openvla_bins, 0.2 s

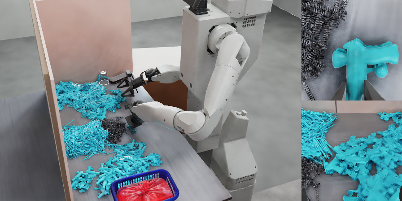R -181 -58 2136, -89 46 -4, -32 -55 77, 89. L -104 151 2026, -22 53 82, 86 -29 42, 17. Camera 1298, 0 -83 -56

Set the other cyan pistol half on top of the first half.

128 128 128 128 128 128 253 128 129 130 128 128 128 33
